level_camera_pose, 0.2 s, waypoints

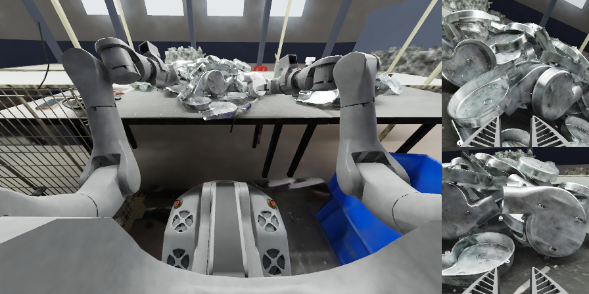R 209 174 741, -29 34 90, 96 5 29, 31. L -185 129 709, 20 29 93, 92 -39 -7, 31. Base. Camera 276, 0 59 81, 100 -1 0
R552543435471534590596505529031 L454532427520529593592461493031 B500500500

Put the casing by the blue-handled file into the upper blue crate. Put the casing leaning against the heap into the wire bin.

R552543435471534590596505529033 L454532427520529593592461493032 B509497503
